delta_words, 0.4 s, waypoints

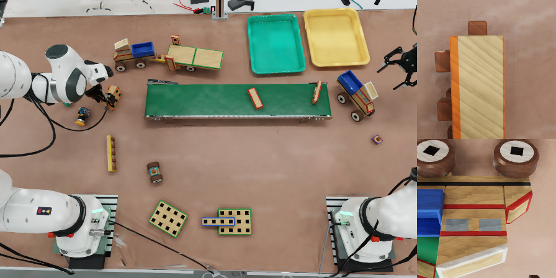R 635 846 501, -61 71 -35, 48 -3 -88, 83. L -497 975 498, 0 100 0, 94 0 -33, 65. Camera 1024, -4 95 31, 100 4 0

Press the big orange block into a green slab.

R right 0 ccw 1 close 1 L down 1 away 1 tipaway 0 close 4
